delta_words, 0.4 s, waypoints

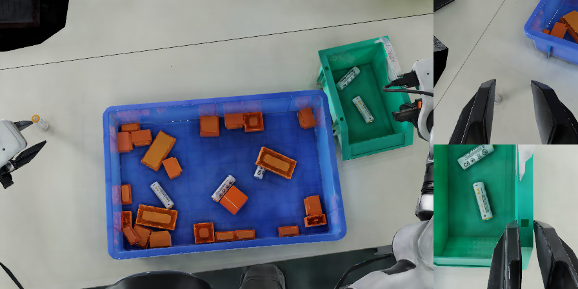R 310 861 289, -13 87 48, 97 1 24, 11. L -272 801 228, 52 62 59, 57 26 -78, 30. Camera 932, 0 97 26, 100 0 0

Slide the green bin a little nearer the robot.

R right 7 up 2 near 34 tipaway 0 close 11 L right 39 near 16 tipnear 1 cw 14 tipleft 14 open 1
